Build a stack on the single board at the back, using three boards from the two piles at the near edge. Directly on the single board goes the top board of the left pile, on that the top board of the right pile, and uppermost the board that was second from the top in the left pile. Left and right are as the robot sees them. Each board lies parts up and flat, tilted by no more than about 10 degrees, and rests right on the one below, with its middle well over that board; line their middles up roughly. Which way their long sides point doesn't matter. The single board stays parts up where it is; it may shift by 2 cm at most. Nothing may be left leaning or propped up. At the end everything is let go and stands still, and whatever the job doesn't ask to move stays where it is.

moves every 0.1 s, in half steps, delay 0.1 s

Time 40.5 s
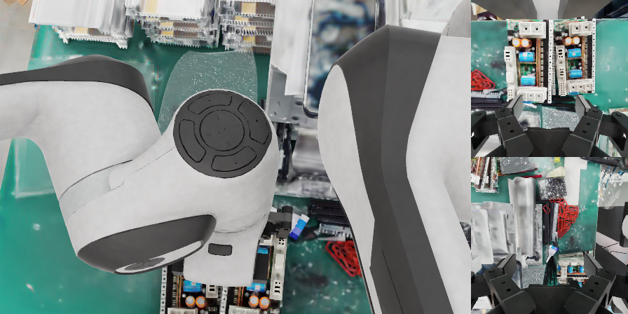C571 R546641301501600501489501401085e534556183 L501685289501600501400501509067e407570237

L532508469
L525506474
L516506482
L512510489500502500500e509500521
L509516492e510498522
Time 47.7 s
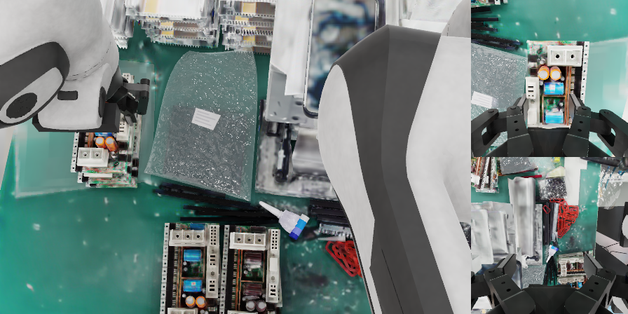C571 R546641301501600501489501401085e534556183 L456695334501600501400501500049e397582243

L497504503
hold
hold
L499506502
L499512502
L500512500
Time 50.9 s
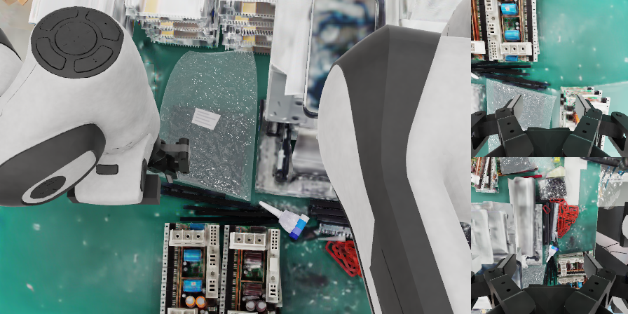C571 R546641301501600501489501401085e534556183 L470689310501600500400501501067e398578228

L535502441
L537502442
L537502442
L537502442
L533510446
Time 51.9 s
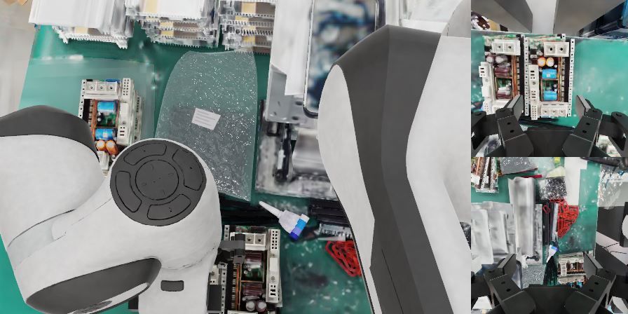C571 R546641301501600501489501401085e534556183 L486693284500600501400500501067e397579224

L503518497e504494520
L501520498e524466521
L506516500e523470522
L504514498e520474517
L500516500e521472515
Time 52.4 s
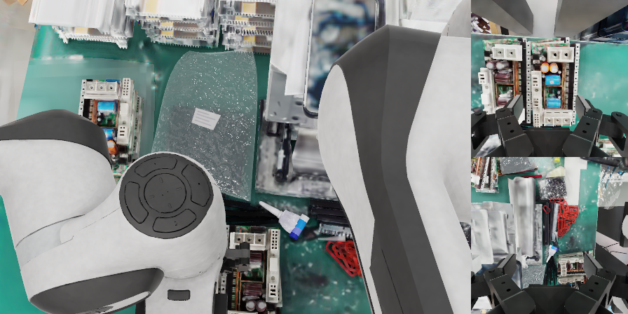C571 R546641301501600501489501401085e534556183 L487697283500600500400500501067e393584228

L504516498e516480519
L503510500e515480516
L502504501e513482509
Le507490504
Le507490504
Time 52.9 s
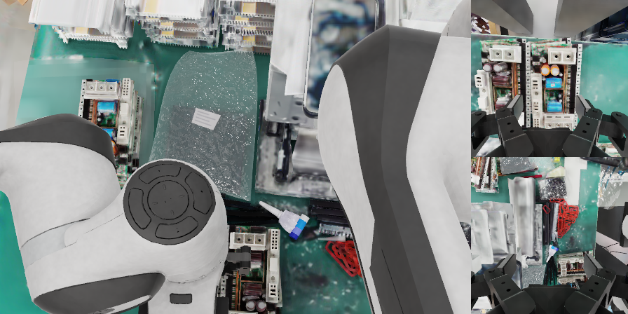C571 R546641301501600501489501401085e534556183 L487699282500600501400500501067e395582231

Le507490504
L499508502
L499514502
L502516501499498502500
L502510504
L502510504
L502512501
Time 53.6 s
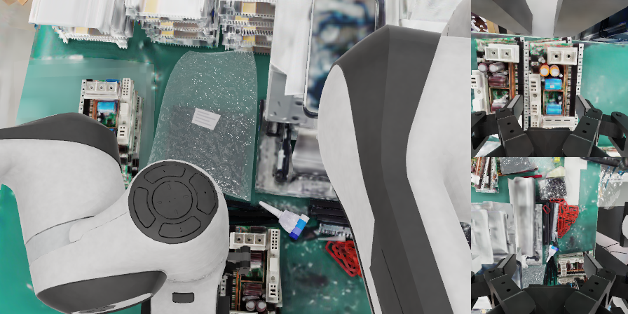C571 R546641301501600501489501401085e534556183 L487701283499600500400499500067e395582234

L498516499
L502510501
L500510503
L500512503e500504516
L500516500e500506518
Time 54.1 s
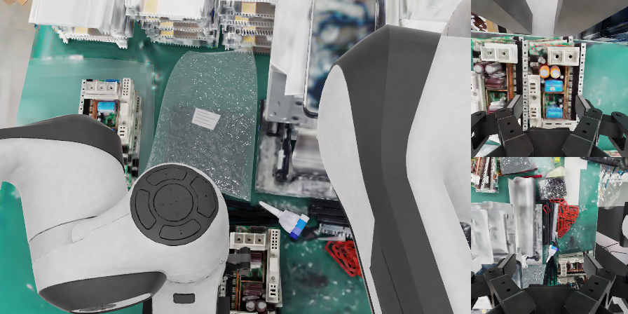C571 R546641301501600501489501401085e534556183 L487704283500600500400500500067e396581237

L502510501
L503510503
L502512501
L500510500
hold
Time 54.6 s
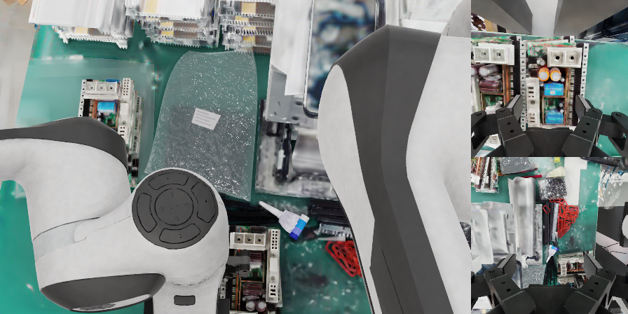C571 R546641301501600501489501401085e534556183 L487707282500600500400500500067e396582240

hold
hold
hold
hold
hold
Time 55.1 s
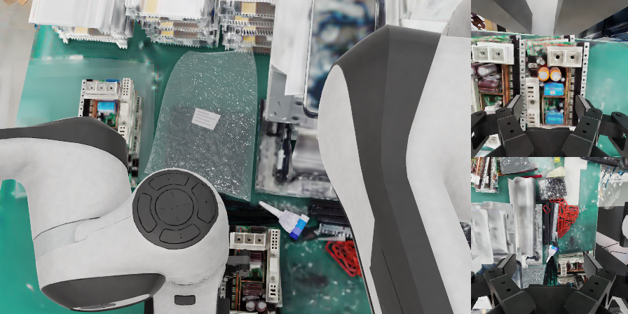C571 R546641301501600501489501401085e534556183 L487707283500600500400500500067e396582241

hold
hold
L501500498500500500460
L500500500500500500460
L500500500500500500460
L500498500500500500460
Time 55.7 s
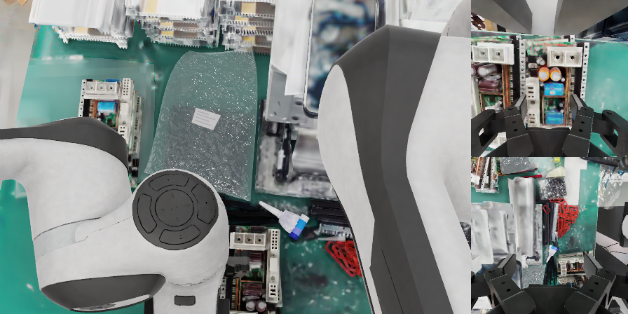C571 R546641301501600501489501401085e534556183 L487707283500600500400500500051e397582240

L500500500500500500460
L500498500500500500460
L500496500500500500460
L497494500
L494494500
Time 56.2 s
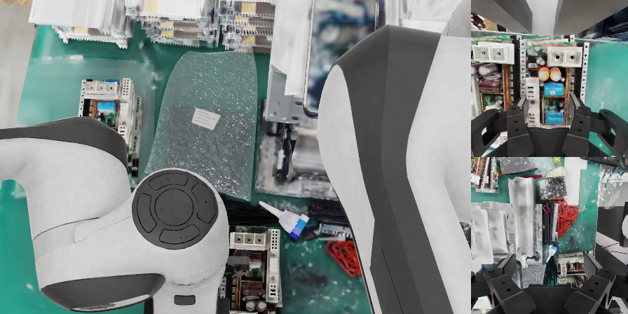C571 R546641301501600501489501401085e534556183 L487707283500600500400500500049e396582239

L493494499
L497474500
L501454498
L497426503
L492414506
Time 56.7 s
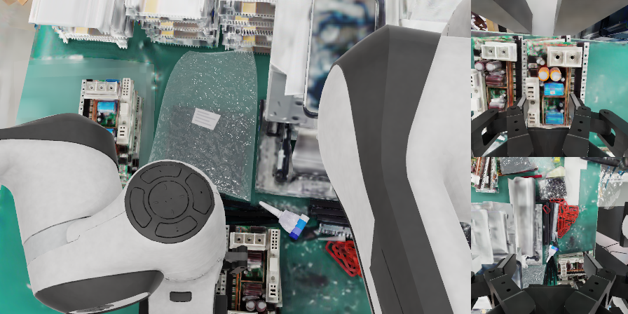C571 R546641301501600501489501401085e534556183 L486698283500600500400500500049e394583231

L476414537
L463424561
L459456573e490516499
L465480565e493512518
L466500558
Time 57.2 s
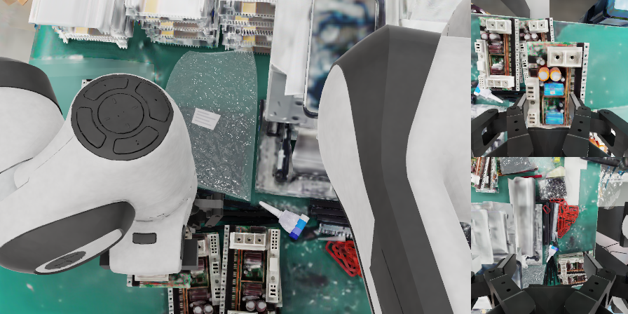C571 R546641301501600501489501401085e534556183 L478683295500600501400500499049e390590221

L479500540
L476500543
L474502549
L461498570
L475498547498502499490
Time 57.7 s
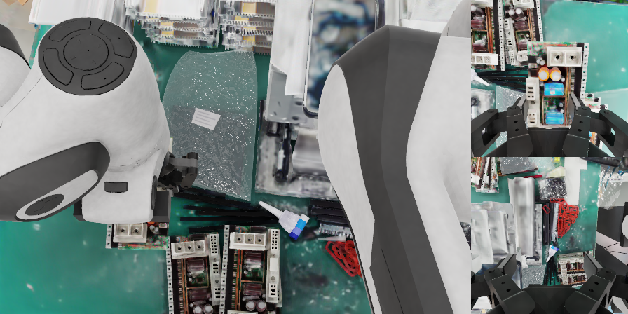C571 R546641301501600501489501401085e534556183 L471683308500600500400500499049e389590225

L480502538
L475502547
L460498571
L475500547
L480504536
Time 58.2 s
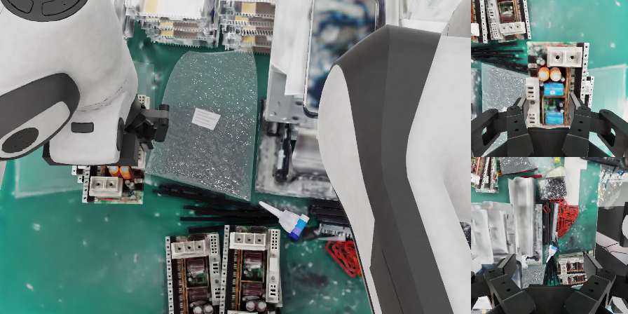C571 R546641301501600501489501401085e534556183 L463683321500600500400500500049e390590231

L480506536
L472504547
L480504538
L490504523
L488508516
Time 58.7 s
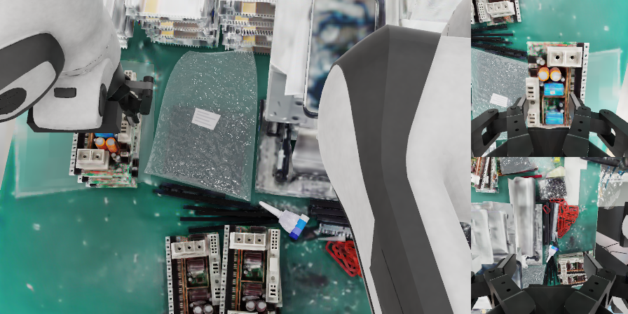C571 R546641301501600501489501401085e534556183 L459683329501600500400501500049e390591236

L490514515
L494516513
L495514515
L495510512
L492512512
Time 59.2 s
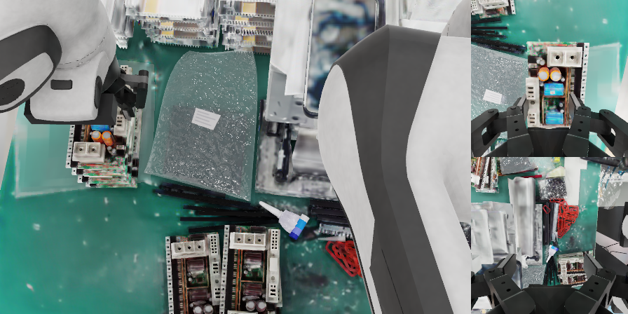C571 R546641301501600501489501401085e534556183 L457686332500600500400500500049e390591238

L494512510
L498508509
L500504506
hold
hold
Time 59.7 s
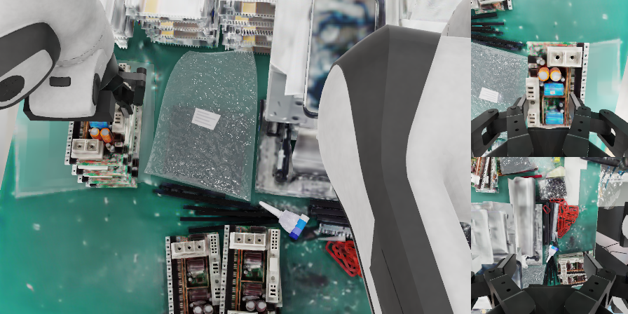C571 R546641301501600501489501401085e534556183 L456688334500600500400500500049e390592240

hold
L499508502501502498490
L500514500503502497490
L500512500
L501510498
L500508500
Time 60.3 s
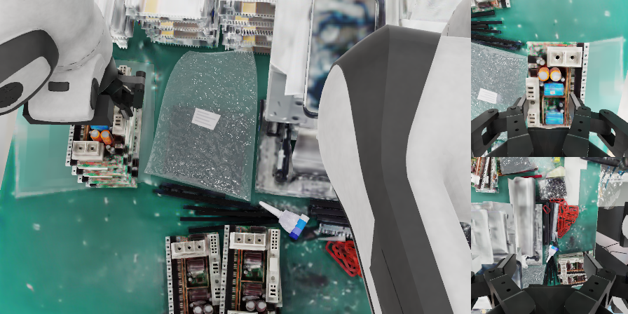C571 R546641301501600501489501401085e534556183 L456690334501600501400501501049e389593240

L503512500
L503514500
L503514500
L500500500
hold
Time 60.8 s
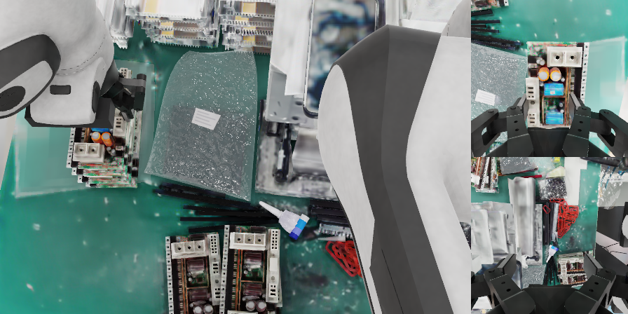C571 R546641301501600501489501401085e534556183 L456691334501600501400501501049e389593240

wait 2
L500500500500500500526
L500500500500500500526
L500500500500500500526
L500500500500500500520
L500484500500500500510
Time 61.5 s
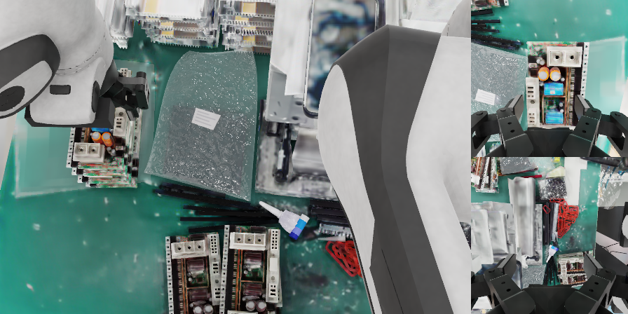C571 R546641301501600501489501401085e534556183 L456691334501600501400501501074e389593239

L500466500
L498442496
L497432492
L497428485
L499430480
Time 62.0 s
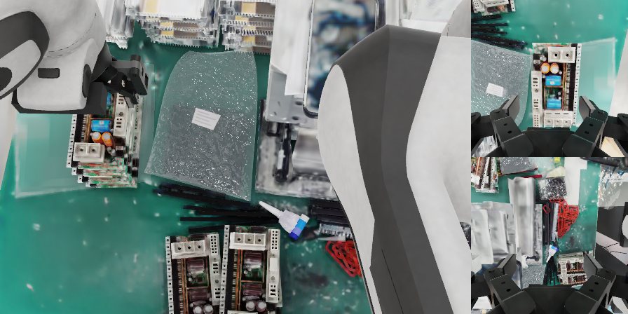C571 R546641301501600501489501401085e534556183 L455678333502600501400502501075e389591235

L500444479
L499458480
L500482487
L501496493
L503504497
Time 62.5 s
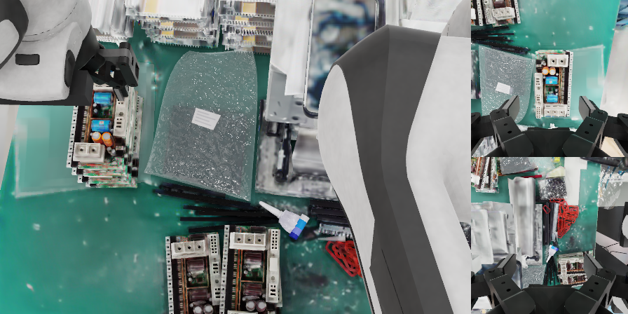C571 R546641301501600501489501401085e534556183 L455668330501600501400501501075e390589230

hold
hold
hold
hold
hold
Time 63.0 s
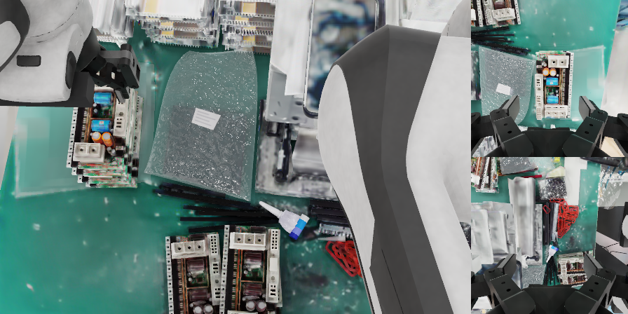C571 R546641301501600501489501401085e534556183 L455669330501600501400501501075e390589230

hold
hold
hold
hold
hold
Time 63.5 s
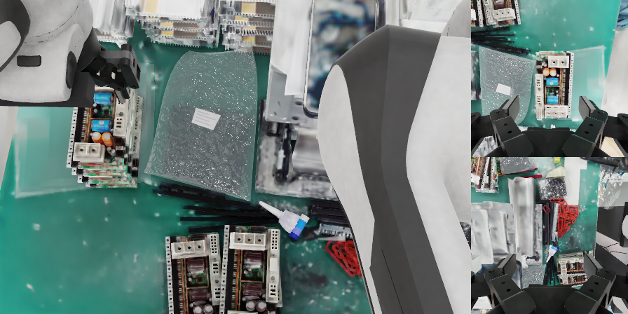C571 R546641301501600501489501401085e534556183 L455669330501600501400501501075e390589230

hold
hold
hold
hold
hold
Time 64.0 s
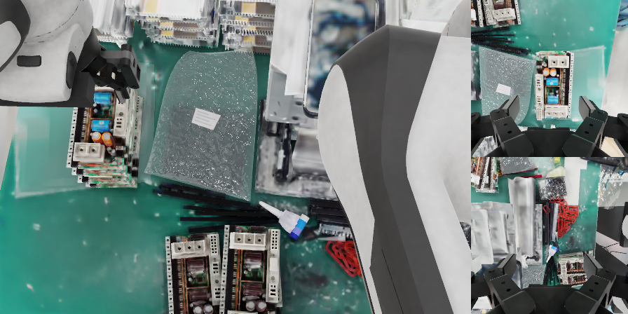C571 R546641301501600501489501401085e534556183 L455669330501600501400501501075e390589230

done
